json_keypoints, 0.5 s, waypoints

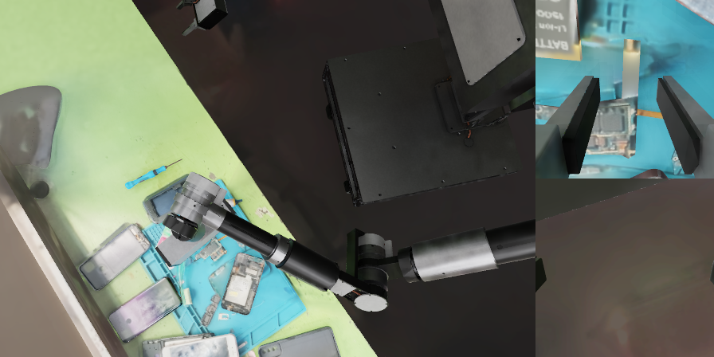R 706 -397 -200, 73 2 -68, 2 -100 -1, 82. L 717 271 31, 0 0 -100, -89 -47 0, 28. Base. Camera 596 332 931, -4 -17 -98, -98 20 0
{"right": {"points": [618.6, -399.3, -117.9, 705.3, -346.1, -199.4, 707.1, -448.1, -200.3]}, "left": {"points": [717.1, 271.4, 151.0, 695.4, 259.9, 31.1, 738.3, 282.5, 30.9]}, "base": [0.0, 0.0, 0.000]}

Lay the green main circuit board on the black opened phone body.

{"right": {"points": [618.5, -399.3, -118.0, 705.4, -346.6, -199.5, 707.0, -447.7, -200.4]}, "left": {"points": [717.2, 271.9, 134.2, 696.6, 261.1, 14.2, 738.0, 282.9, 14.2]}}
